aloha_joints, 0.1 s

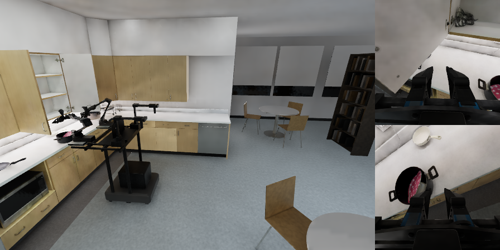R joints 15 -32 57 -30 22 66, 309 -252 296, 71 -2 -70, -35 -88 -33, 30. L joints -24 -65 60 65 46 -70, 244 341 431, 90 32 -28, 34 -94 1, 29. Camera -1610 2239 1136, 10 -94 -33, -99 -11 0
[-0.426, -1.130, 1.054, 1.136, 0.798, -1.215, 0.38, 0.264, -0.560, 0.999, -0.526, 0.379, 1.153, 0.39]

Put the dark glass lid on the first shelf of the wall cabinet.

[-0.426, -1.130, 1.054, 1.136, 0.798, -1.215, 0.40, 0.222, -0.426, 0.940, -0.219, 0.288, 0.927, 0.40]
